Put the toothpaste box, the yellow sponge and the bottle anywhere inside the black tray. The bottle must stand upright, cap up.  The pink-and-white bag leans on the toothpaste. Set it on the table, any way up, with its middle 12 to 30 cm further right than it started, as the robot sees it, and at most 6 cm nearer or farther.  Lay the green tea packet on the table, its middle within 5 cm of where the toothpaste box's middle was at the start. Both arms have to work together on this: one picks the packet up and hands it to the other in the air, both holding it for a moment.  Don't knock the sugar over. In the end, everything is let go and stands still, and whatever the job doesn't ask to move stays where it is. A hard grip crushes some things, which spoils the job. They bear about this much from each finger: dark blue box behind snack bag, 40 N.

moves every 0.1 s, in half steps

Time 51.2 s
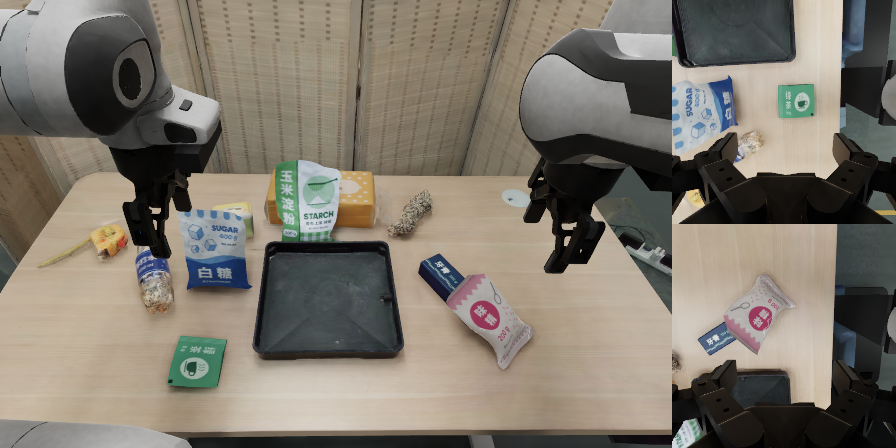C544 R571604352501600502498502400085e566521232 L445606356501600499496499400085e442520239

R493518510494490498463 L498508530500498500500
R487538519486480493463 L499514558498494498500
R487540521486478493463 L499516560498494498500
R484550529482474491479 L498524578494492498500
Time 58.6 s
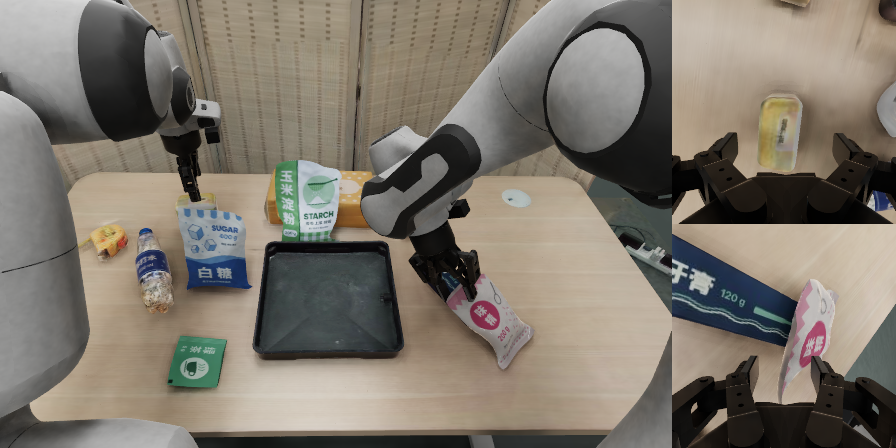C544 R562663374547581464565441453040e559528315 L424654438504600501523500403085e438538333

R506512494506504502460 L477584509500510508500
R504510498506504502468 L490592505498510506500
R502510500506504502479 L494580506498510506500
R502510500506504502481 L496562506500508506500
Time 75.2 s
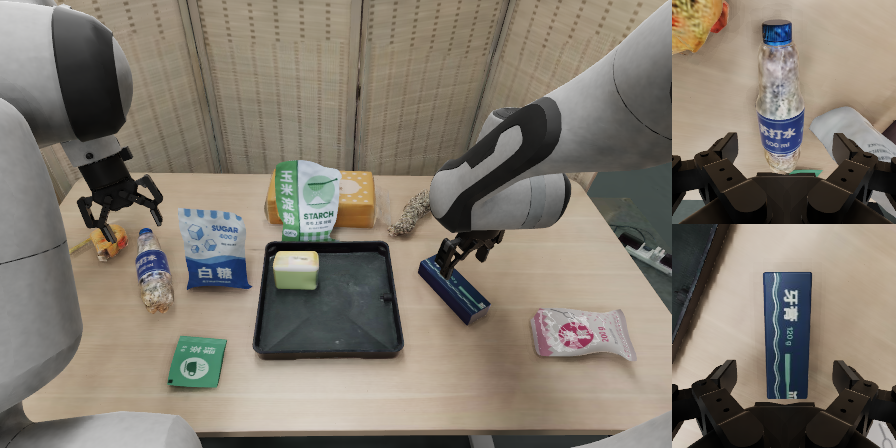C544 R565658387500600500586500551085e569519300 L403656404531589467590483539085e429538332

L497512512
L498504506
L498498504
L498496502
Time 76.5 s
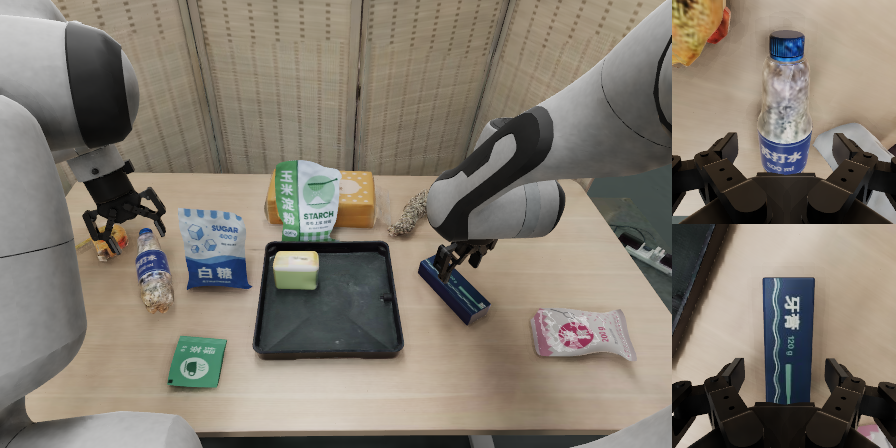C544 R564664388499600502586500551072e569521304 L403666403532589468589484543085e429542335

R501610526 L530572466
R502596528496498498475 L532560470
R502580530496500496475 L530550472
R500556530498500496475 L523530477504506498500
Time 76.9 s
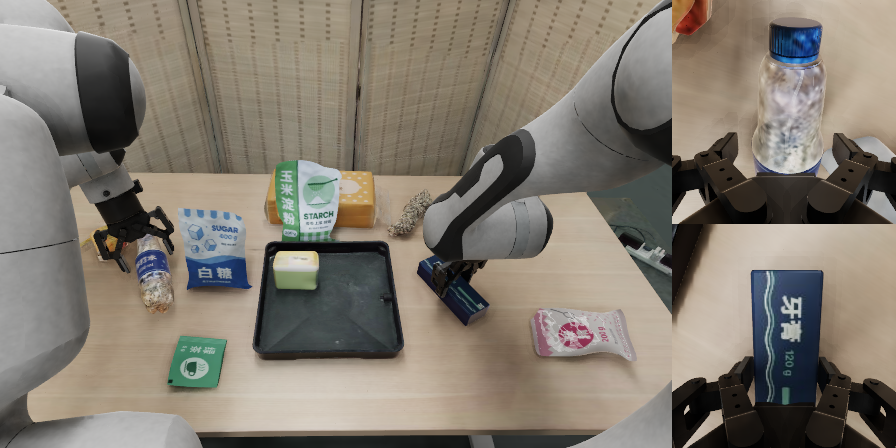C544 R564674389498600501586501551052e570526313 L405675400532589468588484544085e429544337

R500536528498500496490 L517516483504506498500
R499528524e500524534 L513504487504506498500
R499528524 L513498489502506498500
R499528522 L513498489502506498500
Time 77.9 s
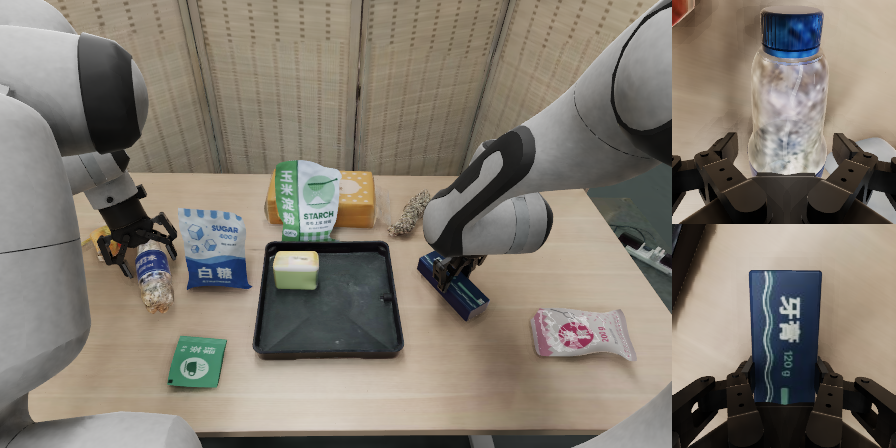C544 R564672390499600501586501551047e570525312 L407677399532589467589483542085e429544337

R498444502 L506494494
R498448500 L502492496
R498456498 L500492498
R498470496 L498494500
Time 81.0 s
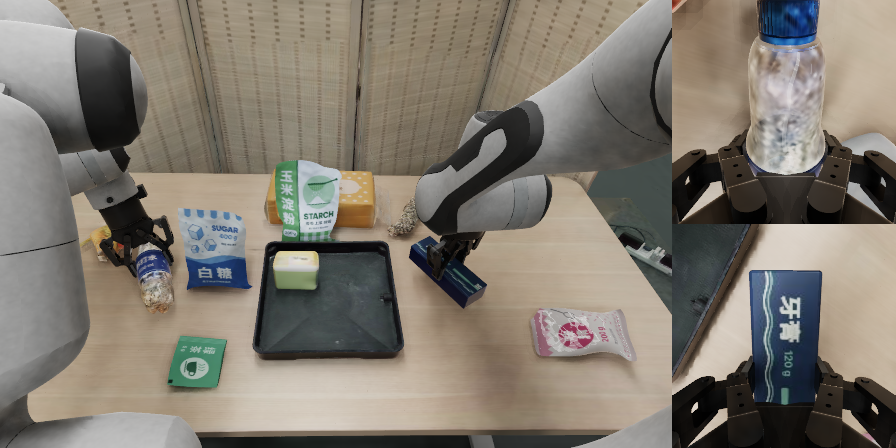C544 R557660388499600500582501557047e568520303 L407676398532589468589483541057e429543337

R429494474500472498500 L500500500500500500493
R423494472500468498500 L500500500500500500494
R416494469502464498500 L500500500500500500494
R414494469502462498500
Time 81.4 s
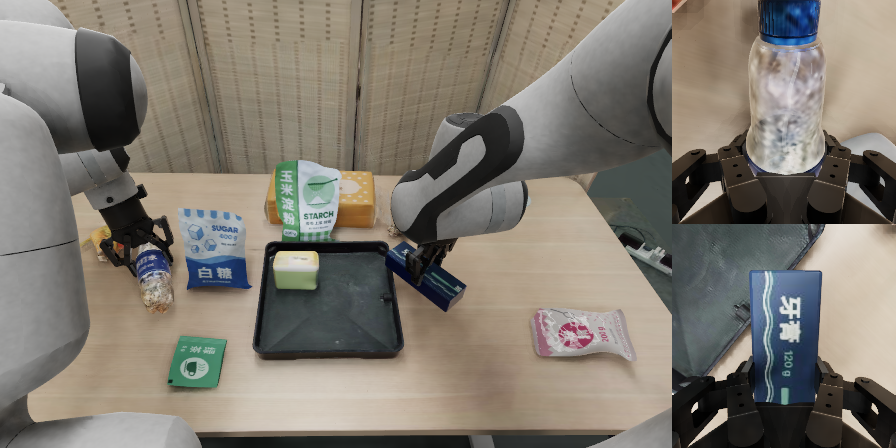C544 R545660385498600499573502569047e565520301 L407676398532589468589483541056e429543337

R416496469502464498500
R415496471502464496500
R415496473502462496500
R419496476502462496500
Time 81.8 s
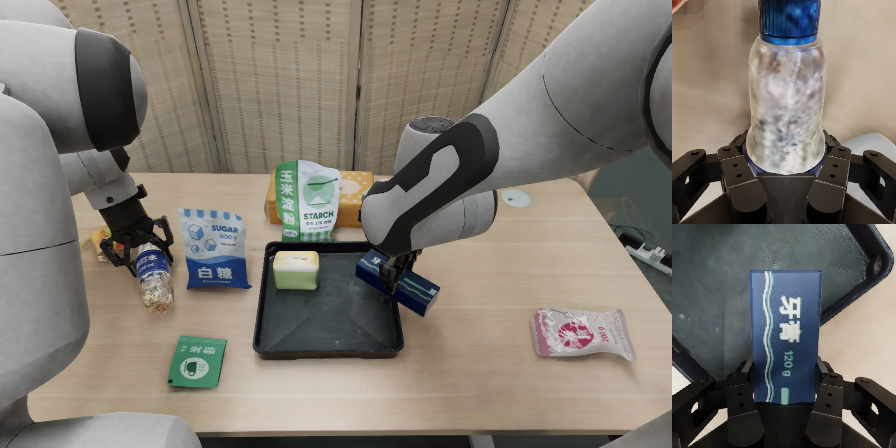C544 R531659380498600499560502580047e562519300 L407676398532589468589483541056e429543336

R419496476502462496500 L500478500504502498490
R419496476502460496500 L498454500508506498490
R421496478504462496500 L498436500510508497490
R423500480504462494500 L498414498514510495490
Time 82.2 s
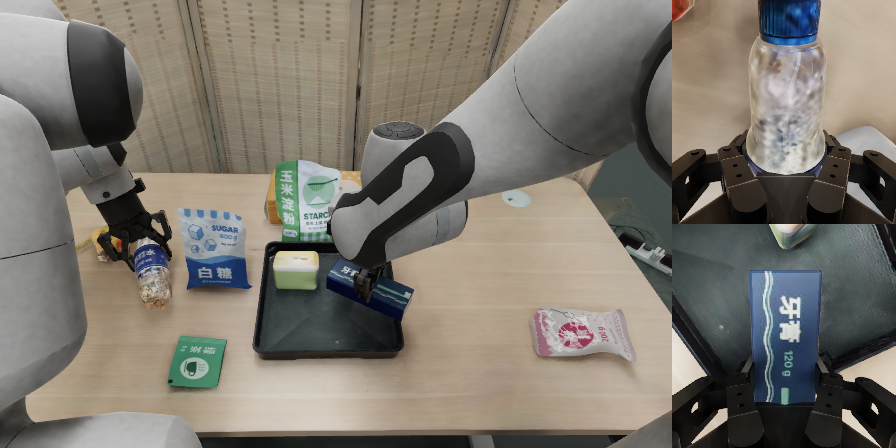C544 R518659375497600498545503589047e559519299 L407672400532590471590480539056e430540334

R425504484504464494500 L496402494514512495490
R425508488504464494500 L497394490514514493490
R444508497502472496500 L499418486510510495490
R458526506502478498500 L497418484508512494490
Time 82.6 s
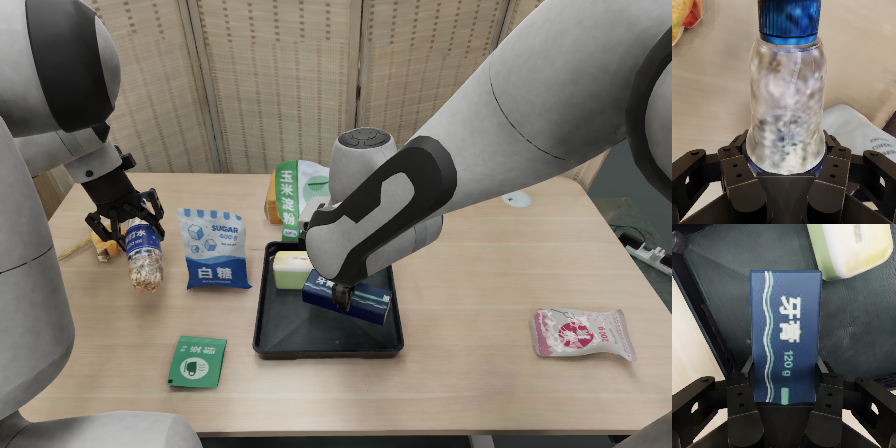C544 R508659370499600500532501595047e557519298 L407658401534591478591475533056e430532326

R467546514500482498500 L497418484508512494490
R471564518500484498500 L497410486510516495490
R471562520500488498500 L495428488508512496490
R473570523502492500500 L499422484510514497490
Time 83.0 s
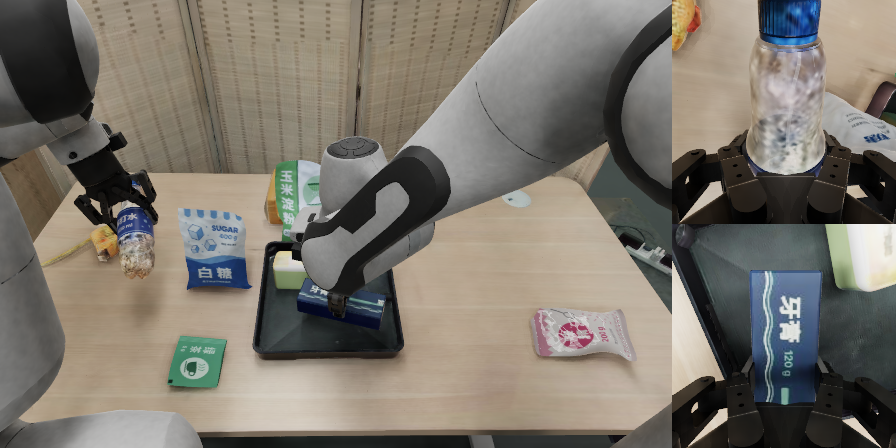C544 R506663369500600498526501597047e556521302 L406646401535592482592470526056e430527319

R478572527 L505418482510516497490
R480576527 L509410480512518495490
R483564525 L507428480508514496490
R483558525504500500517 L521430475512516495490
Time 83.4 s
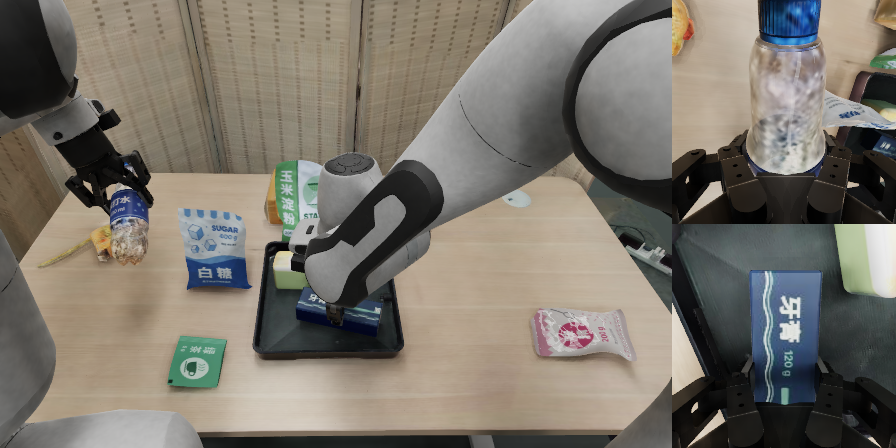C544 R505670370500600498525502597047e555524307 L408635400537592487592466518056e432522312

R483550525504500500517 L536432472516518495490
R483548525504500500517 L550430467520520493490
R485542523504500500505 L545444474516516493490
R485538519 L558450473518516493490
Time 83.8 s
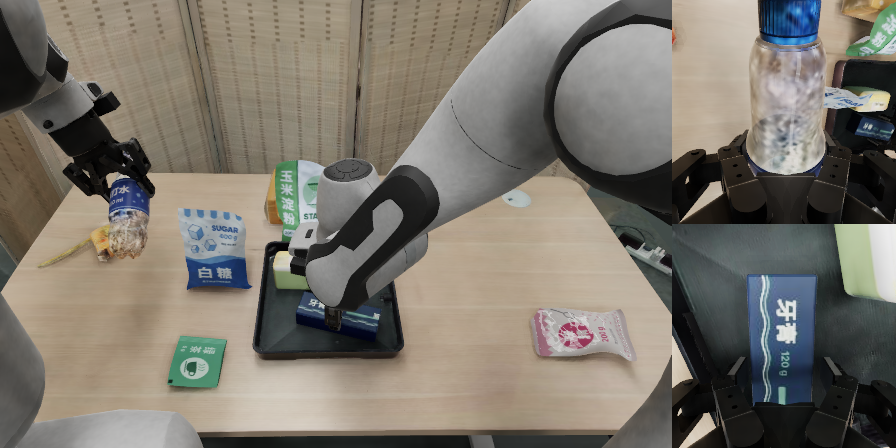C544 R505672370500600498525502597064e554525310 L413625397539592492592462507056e434518302

R487534519 L568456474520518493490
R487532517 L582458472525520491490
R487530517 L567468478520514495490
R487530517 L569466476520514495490
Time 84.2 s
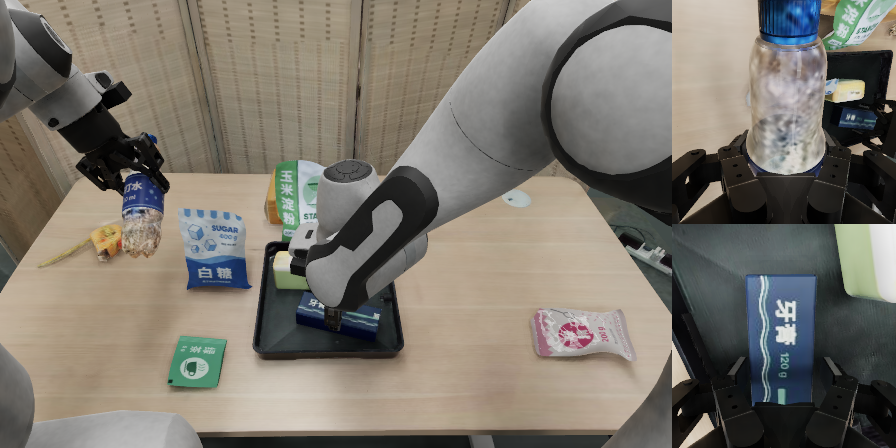C544 R505673370500600498525502597064e554526310 L422620394542591497591458496056e436515292

R487530517 L571464476522516493490
R487530517 L582458474527518491490
R487530513 L565466480520514495490
R492502508 L567464476522516495490
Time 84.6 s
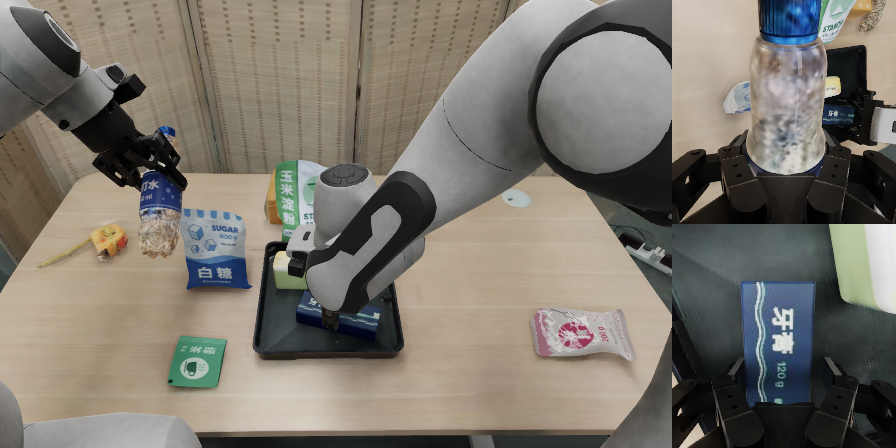C544 R503675372500600500525500597064e553527312 L432615390546589503588455484056e438513283

R496472504 L573462476524516493490
R502442500 L582458474527520491490
R504442496 L565466480520514495490
R515420487496502502500 L569468482522516495490
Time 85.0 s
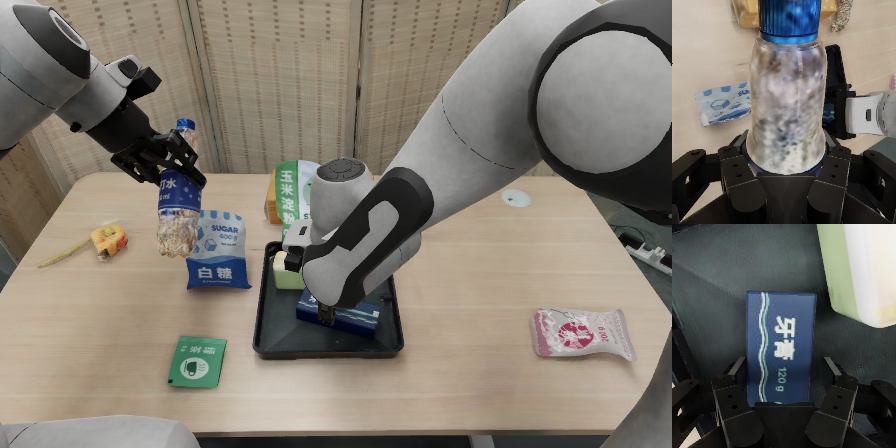C544 R502672374499600501526499597064e553527311 L442610387550586509584454472056e440513273

R525404481494508506500 L577468484526518493490
R531400478492510508500 L579472486529520492490
R546408472489516513500 L589478487531522492490
R554422463487522517500 L595484489533524490490
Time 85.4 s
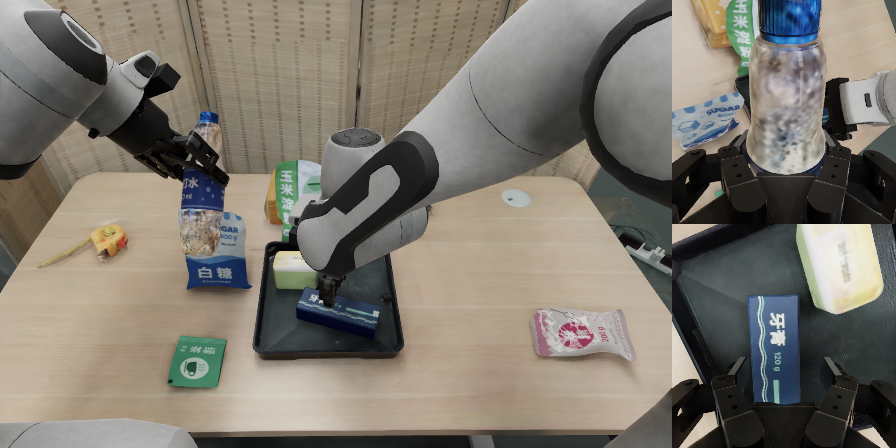C544 R503661376493600498533504594064e556522305 L454606385555582515579455458056e441513266

R554442459487520517500 L583488493529520492490
R556452457487522517500 L586498499529522492490
R555456455487524521500 L590506505531522490490
R544462456487522519500 L578506508529520492490
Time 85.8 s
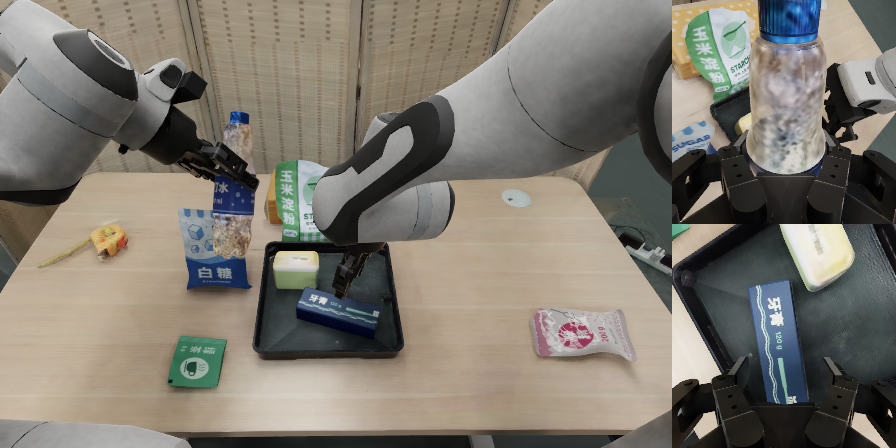C544 R509655374481598494545514588064e559519298 L466606385561576521571458444056e440513262

R542460458489522519500 L579518514529522492490
R540458458487524521500 L583524519531522492490
R534460460489520519500 L575524522526520493490
R534458462489522521500 L577536528526522493490
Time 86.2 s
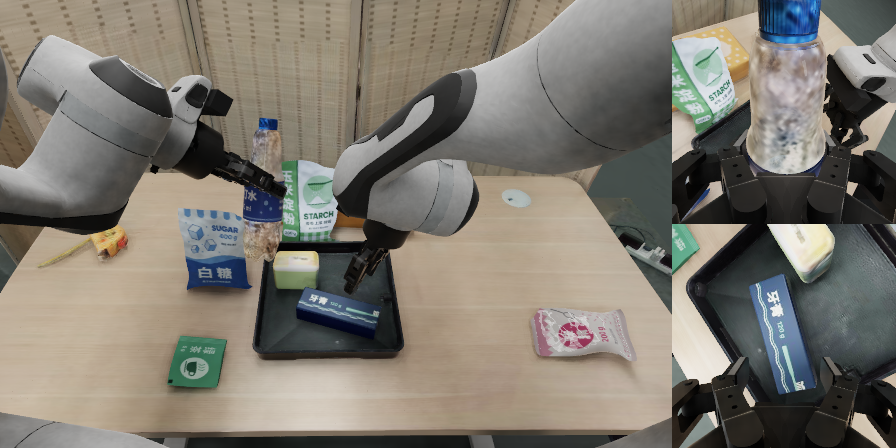C544 R513651373470595491554524580064e561517293 L477609386567569526563464431056e439513264

R532456464489524521500 L580544536526524493490
R528458463489522521500 L576544540524522493490
R526458463489524523500 L580552542524524493490
R524456463491524526500 L582550547527524491490
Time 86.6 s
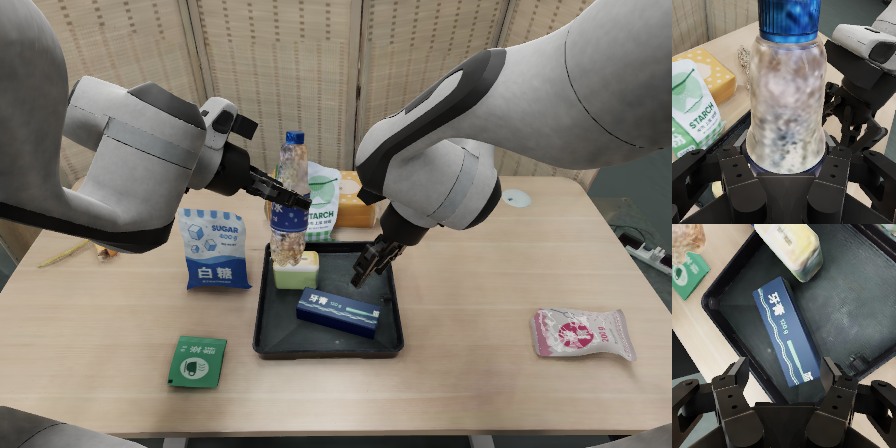C544 R516647372460591490562535571064e562516290 L487615387573562528554472421056e440513272

R522460465491522524500 L577544550526524493490
R520458465491524524500 L581544557528524494490
R516456467491526526500 L587544559529524492490
R512458467493524526500 L585540557527524491490
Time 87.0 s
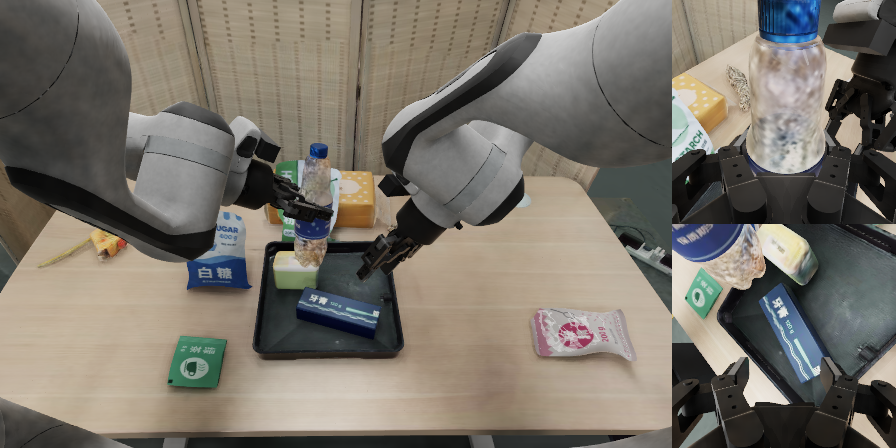C544 R518644372451586491566544560064e563515287 L496621390578556529546481413056e442513281

R512456469493524526482 L591544555527526489490
R510456468492526528482 L595546555529526490490
R508456468493524526482 L591544555527526487490
R508454470492528528500 L585560551523524489490
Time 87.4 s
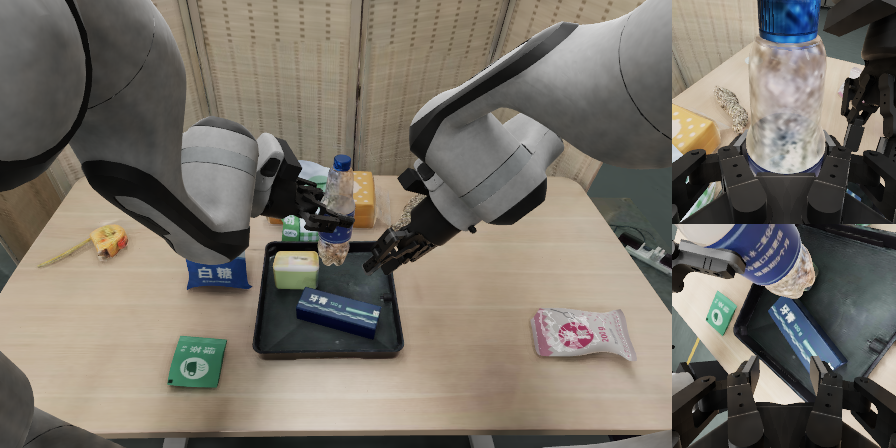C544 R520640371439579494568556547046e563514284 L507628394583548527535493406056e448515295

R508452470492530530500 L577572548521520491490
R506456470495526526500 L562564543516516493490
R506452470492530528500 L550570537510512495490
R504448472490534532500 L540572532508510494490
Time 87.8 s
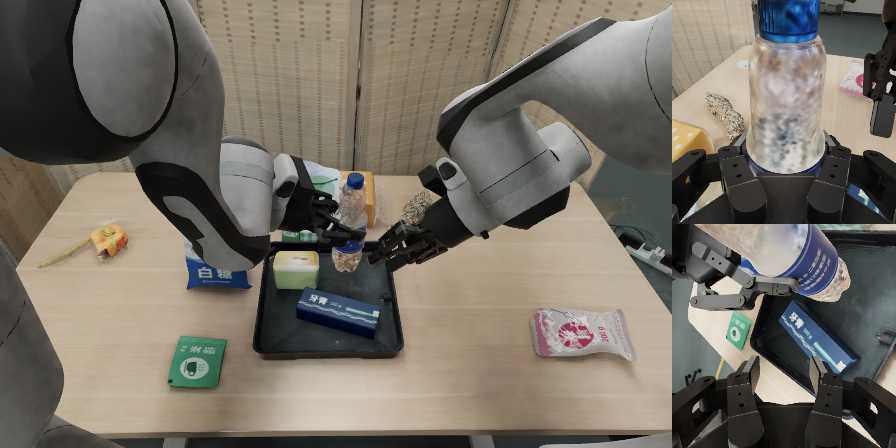C544 R521636371430571499567566534046e564514281 L513638397586545525529499404056e452520306

R504444472488538535500 L532566530506508494490
R508440472488542535500 L529560526504506494490
R508440472488542537500 L527540526502504494490
R508438472488544537500 L525520525502504494490
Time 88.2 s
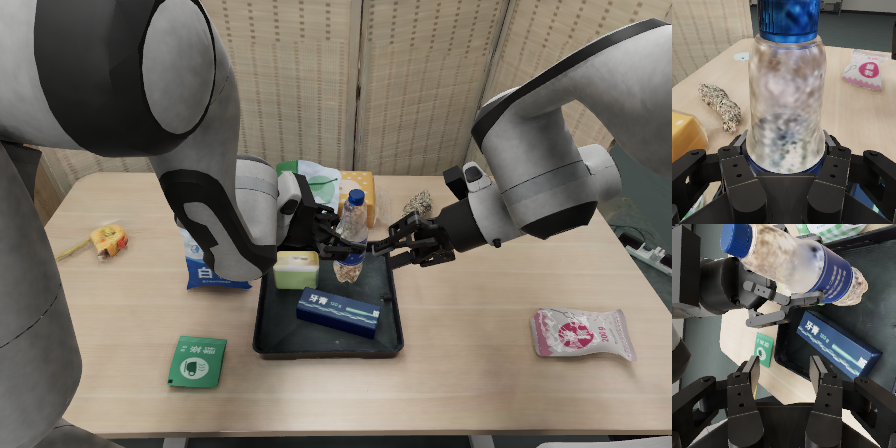C544 R522631370421561507561577517046e565513277 L514646397586545525528499404056e454523313

R506438472488544535500 L525504525502504494490
R505440474490540534500 L523496525504504494490
R503448474494532528500 L523496523504504494490
R503452474497528524500 L523498521504504494490
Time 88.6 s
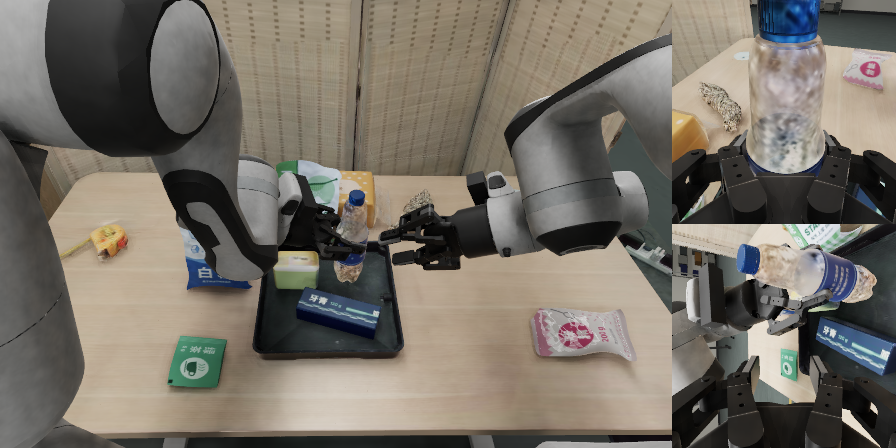C544 R523626369416550519551586499046e564513272 L514647398586545525528499404056e455524314

R501456478497526522500 L523498519502504494490
R501456478497526522500 L523498519502504494490
R501458480499522520500 L523498519502504494490
R503460480499522520500 L523498519502504494490
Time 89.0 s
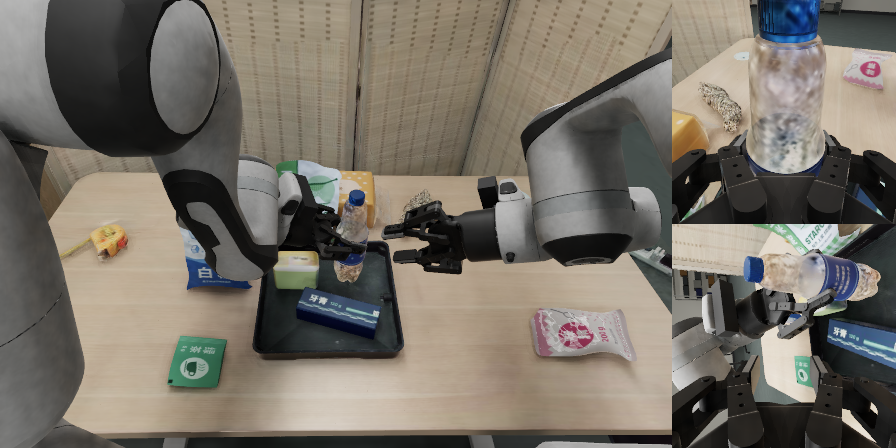C544 R524623369414545526544589490046e564513267 L514647398586545525528500404056e455524314

R503460480499522520500 L523498519502504494490
R501464480501518516500 L523498519502504494490
R499470480503512512500 L519502519502504496490
R499472482506508508500 L513506515
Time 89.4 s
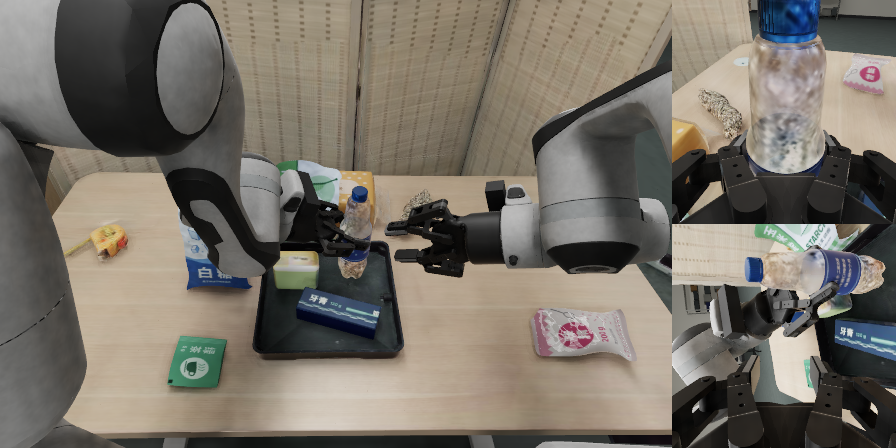C544 R524621369414541530538591484046e564513265 L516646400587543524527500404056e455524315

R497474484508506506500 L508508508
R497476484508506506500 L504506502
R497476484508506506500
R497478484508506506500
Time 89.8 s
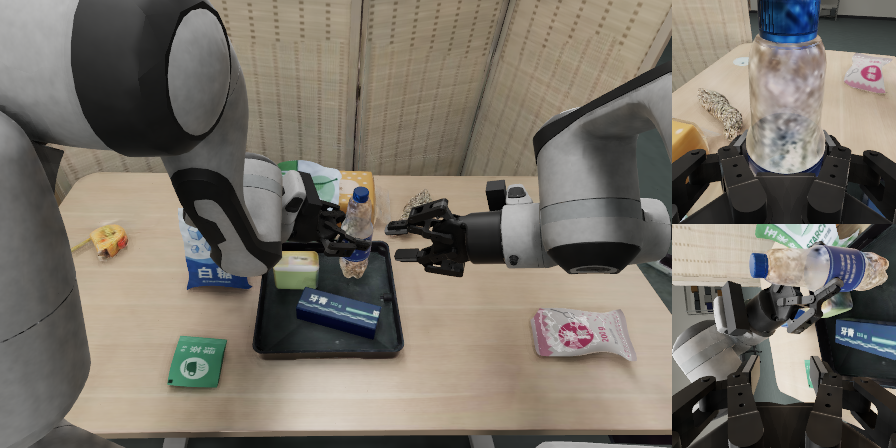C544 R524620369414541531538591484046e563513264 L516647400587543524526500404056e456525316

R497478484508504506500
R497478484508504506500
R497478484508504506500 L500504500
R497478484508504506500 L500510500
R497478484508504506500 L500512500
R499480484508504504500 L500518502
R503484488508504502500 L500520502
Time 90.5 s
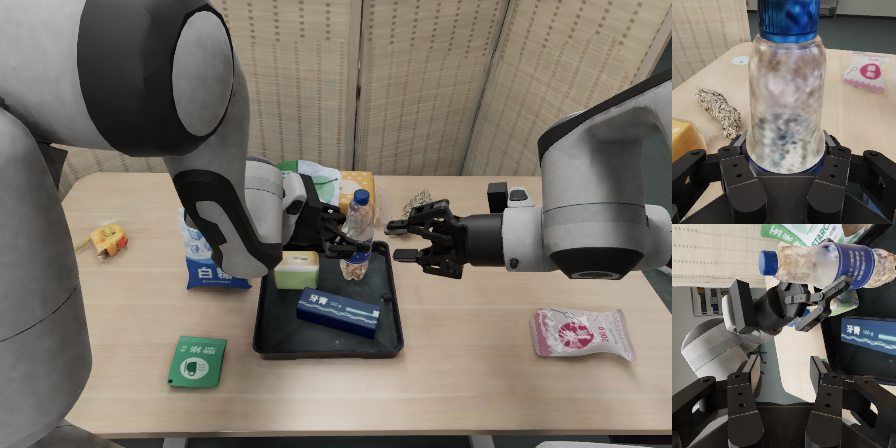C544 R524619367413538532535592484046e563513262 L517649400587543523526500403056e456526317

R502488492506502500500 L500518502
R502492498 L500518504
R500496500 L500518504
L500516504
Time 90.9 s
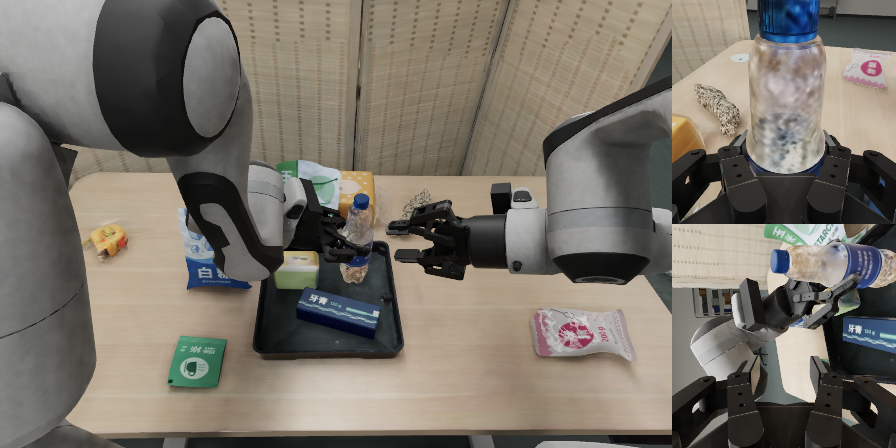C544 R524618366414538533535593485046e562513259 L517651400587543523526500403056e457527319

L498518504
L498520502
L496522502
L496528502
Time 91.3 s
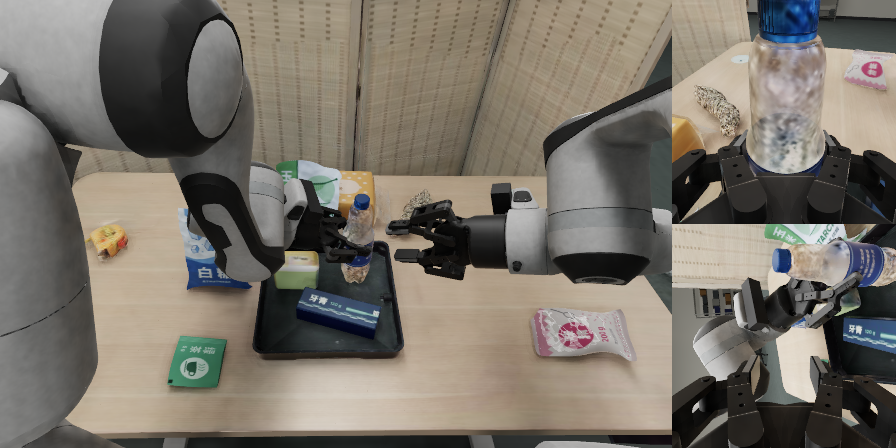C544 R524618366413537533535593485046e562513259 L517651400588542523526500403056e457527319

L494534500
L494536500
L500500500500500500490
hold
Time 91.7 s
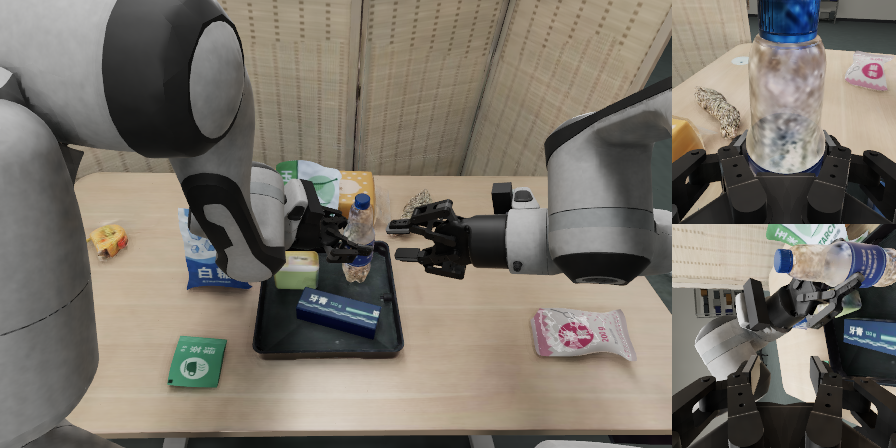C544 R524617366413537534535593486046e562513259 L518651401588541524526500403056e457528320

hold
hold
L500502498500500500529
L500502498500500500529
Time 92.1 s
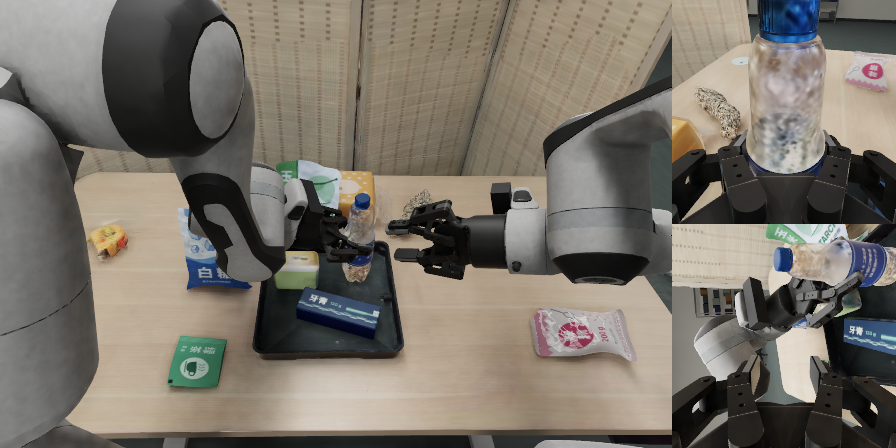C544 R524618366413537533535593486046e562513259 L518651401588541524526500403061e457528320

L498502498500500500529
L498502500500500500518
L498502500500500500506
hold
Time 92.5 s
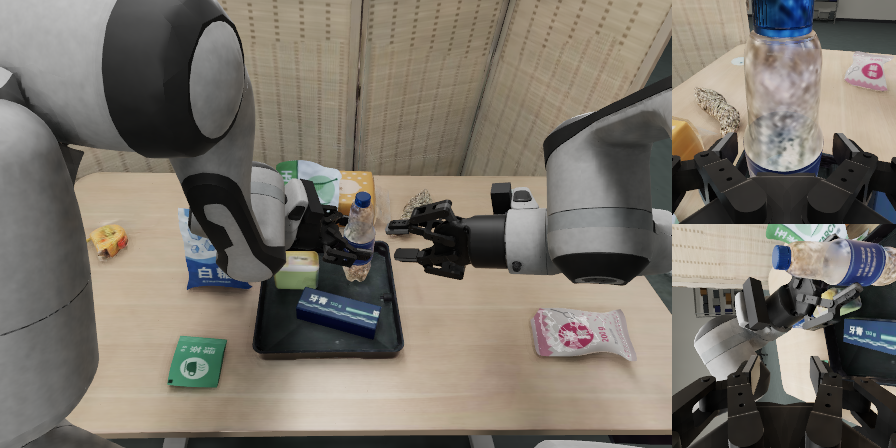C544 R524618366413537533535593486046e562513259 L518651401588541524526500403085e457528320

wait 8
L494496500
L492496500
L476488495
L463480488
L443468479
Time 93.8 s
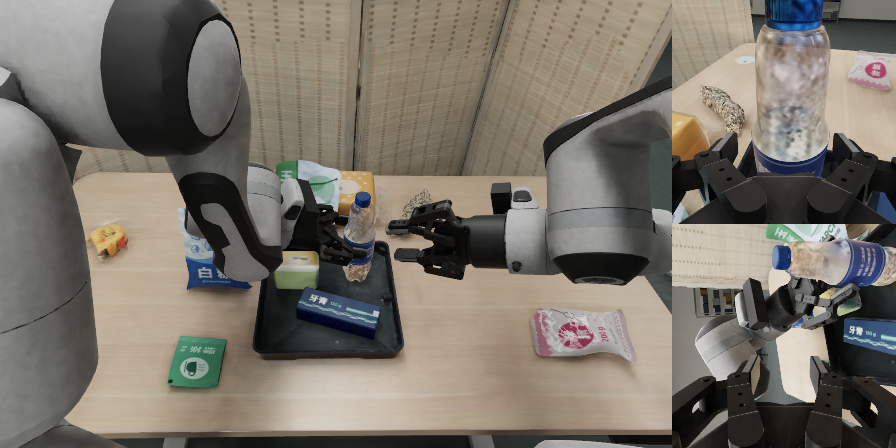C544 R524618366413537533535593486046e562513259 L515651402588541525527501404085e456527320

L430454470
L418438459
L414426453
L423420452
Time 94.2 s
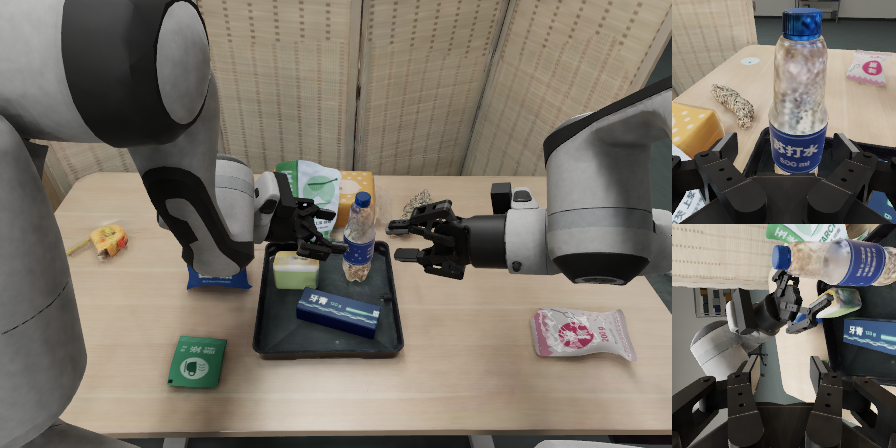C544 R524618366413537533535593486046e562513259 L505646401588541525526503404085e452525316

L435420450
L454430453494502500500
L470442458494502500500
L484460461494502500500
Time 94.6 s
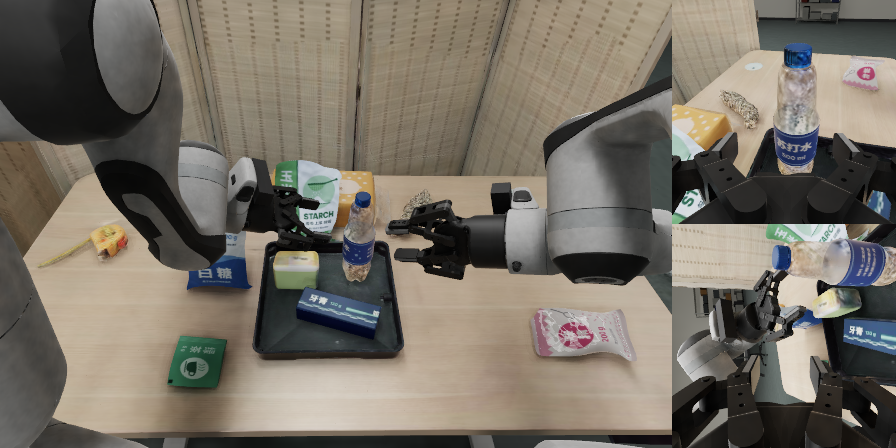C544 R524618366413537533535593486046e562513259 L498638399588540526527503404085e448520309

L492476466494502500500
L494486468492502500500
L494490472492502500500
L493488474492502500500
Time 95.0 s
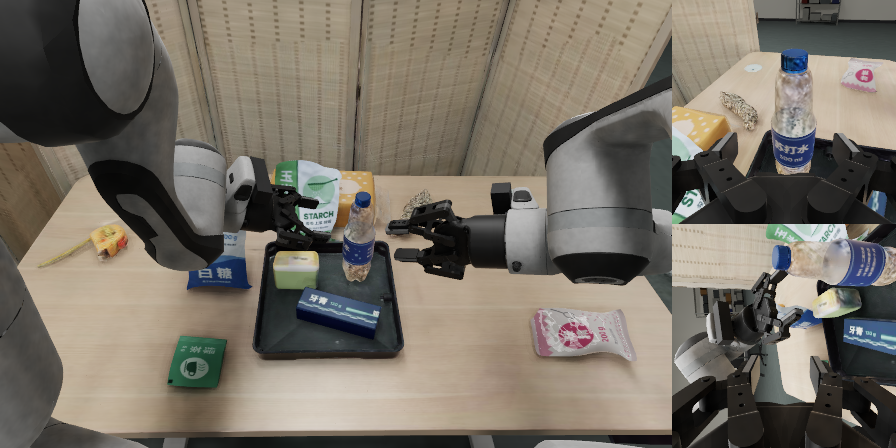C544 R524618366413537533535593486046e562513259 L498637398588540526527503404085e447520307

L495488474494502500500
L495488474494502500500
L495488474494502500500
L495488474494502500500
L495488474494502500500
L495488474494502500500
L495486478
L495486484
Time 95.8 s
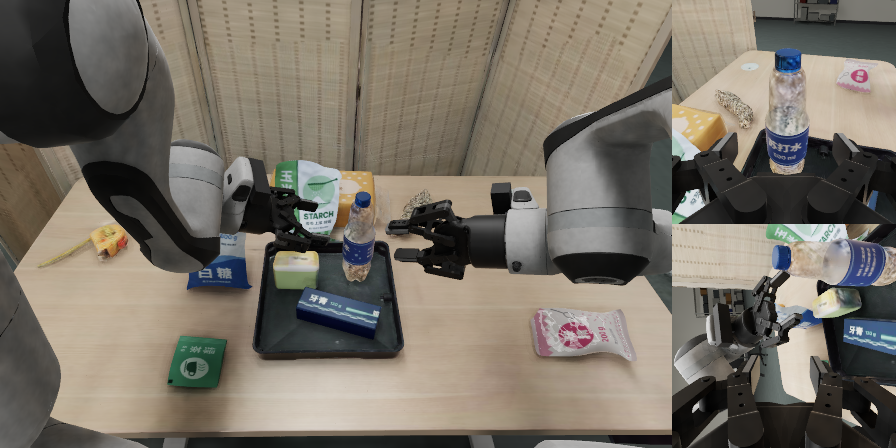C544 R524618366413537533535593486046e562513259 L497637396588541524526501404085e447519306

L497490490
L500494494
L502498496
hold
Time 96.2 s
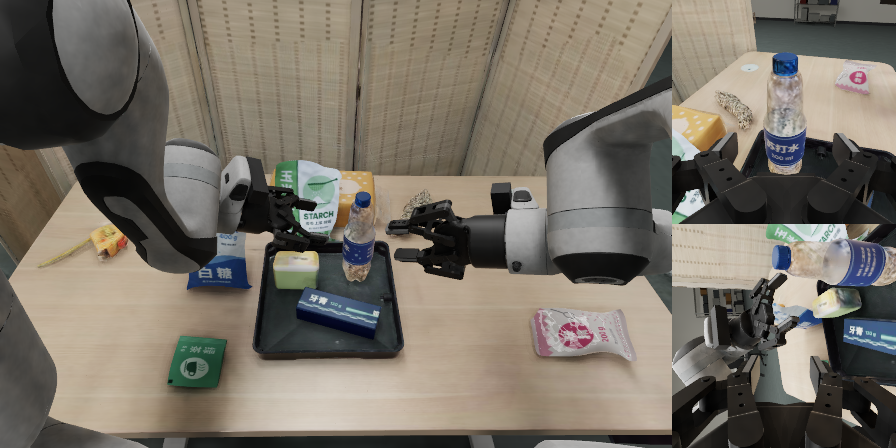C544 R524618366413537533535593486046e562513259 L497636395588540524526500404085e446518304

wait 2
L488502471491502510500
L473504446485502517500
L471504446487500517500
L461502438485498523500
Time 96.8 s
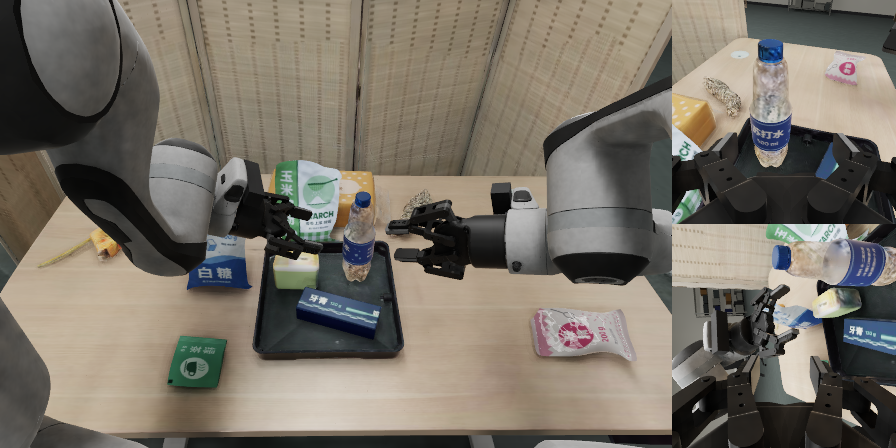C544 R524618366413537533535593486046e562513259 L494637389586547519524495403085e445517300

L456504429483498525500
L452506425480498529500
L444508427480496529500
L436512428478496531500
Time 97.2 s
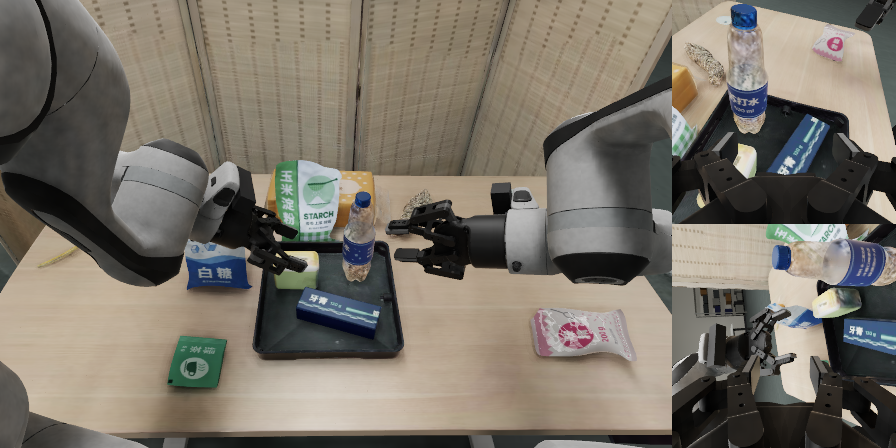C544 R524618366413537533535593486046e562513259 L487638378579560512525487404085e443514290

L439512439480496529500
L431516446480496529500
L422520454480496531500
L424522462482496529500
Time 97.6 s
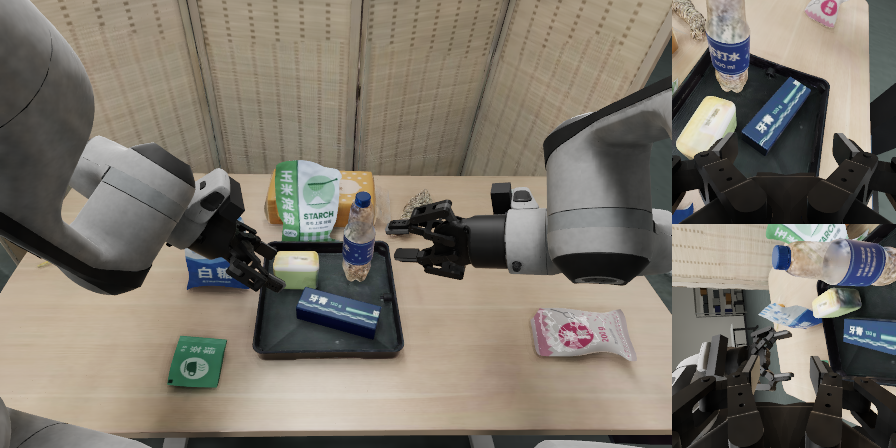C544 R524618366413537533535593486046e562513259 L477641368570572503527478406085e441513283

L418526469482496529500
L413528475480496529500
L415528479482496527500
L413530485482496527500
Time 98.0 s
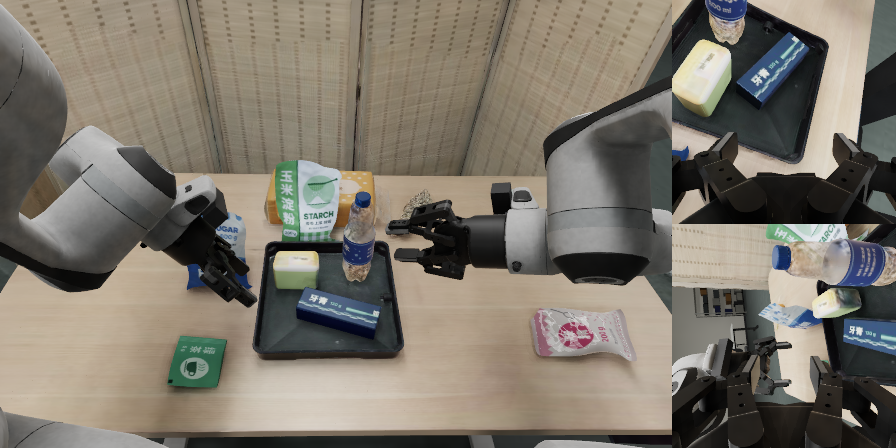C544 R524618366414537534535593486046e562513259 L465645363559581495530472409085e440513281

L410534489480498527500
L412536491480498527500
L410540495478498527500
L408544497476500527500
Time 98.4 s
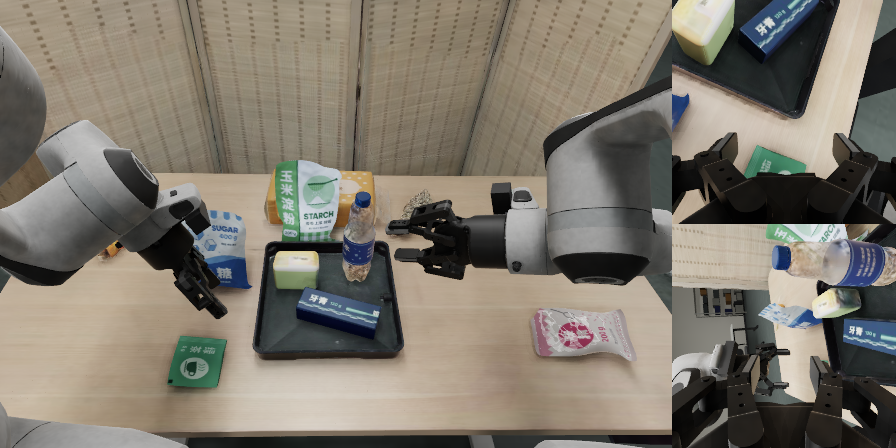C544 R524618366414537534535593486046e562513259 L453649358547587487535468412085e439513281

L408546503474500527500
L411554507472500527500
L415562509472500527500
L423566510472500527500
